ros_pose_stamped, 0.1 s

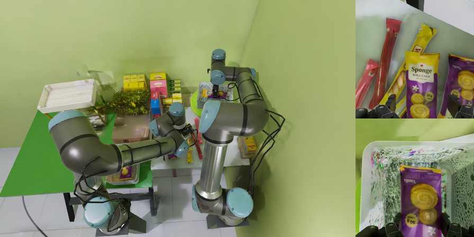R 681 -326 162, -2 -7 -100, -97 23 0, 59. L 402 -80 84, 0 -6 -100, -43 90 -5, 79. Camera -135 -48 1098, 56 -1 -83, -6 -100 -2
right_pose: {position: {x: 0.6809, y: -0.3255, z: 0.1616}, orientation: {x: 0.620, y: -0.784, z: 0.023, w: 0.029}}
right_gripper: {position: 0.0589}
left_pose: {position: {x: 0.4016, y: -0.0799, z: 0.0839}, orientation: {x: 0.219, y: -0.975, z: 0.029, w: 0.004}}
left_gripper: {position: 0.0787}

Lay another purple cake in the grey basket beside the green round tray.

right_pose: {position: {x: 0.6799, y: -0.3265, z: 0.1369}, orientation: {x: 0.619, y: -0.784, z: 0.022, w: 0.030}}
right_gripper: {position: 0.0594}
left_pose: {position: {x: 0.4007, y: -0.0789, z: 0.0779}, orientation: {x: 0.219, y: -0.975, z: 0.033, w: 0.005}}
